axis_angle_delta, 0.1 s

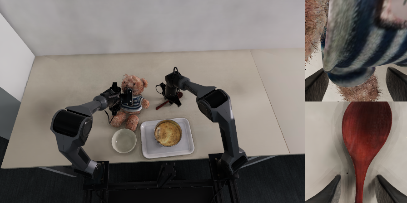R 371 -75 13, 0 0 -100, -84 -55 0, 39. L 359 212 71, 46 5 -88, -89 5 -46, 69. Camera -120 47 945, 46 -3 -89, -4 -100 1

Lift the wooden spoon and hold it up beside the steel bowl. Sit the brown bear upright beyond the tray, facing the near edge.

right rotation: 0.50 -0.87 -0.05 0.1; gripper: 0.0
left position: 0.0 0.0 0.0; gripper: 2.9
